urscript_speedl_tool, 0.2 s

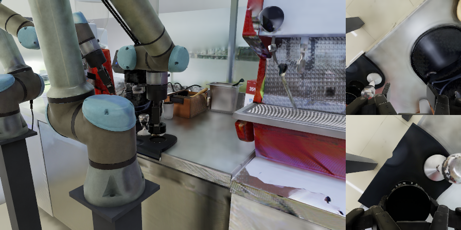R -58 314 889, -1 100 0, 1 0 100, 71. L -261 195 1048, 38 92 9, -23 0 97, 65. Camera 370, 0 28 96, 100 0 0

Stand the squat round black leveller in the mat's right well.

speedl(in_tool([0.002, -0.002, 0.010, 0.00, 0.00, 0.00]), a=5) # right
rq_move(165) # right
speedl(in_tool([0.000, 0.000, 0.000, 0.00, 0.00, 0.00]), a=5) # left
rq_move(67) # left
